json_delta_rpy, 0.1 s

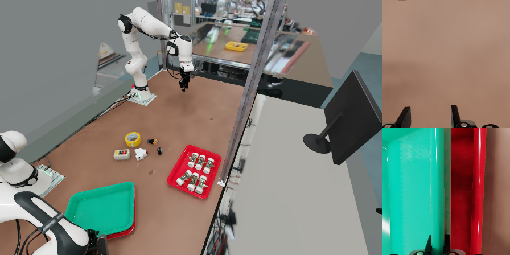R 549 -565 93, -43 52 -74, 46 -57 -68, 13. L 521 413 307, -1 0 -100, -1 -100 0, 46. Camera 1007 -563 968, -29 65 -70, 91 42 2

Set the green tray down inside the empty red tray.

{"right": {"position": {"x": 0.7, "y": -1.3, "z": -4.7}, "rotation": {"roll": -0.6, "pitch": -0.3, "yaw": 0.1}, "grip": 0.00}}
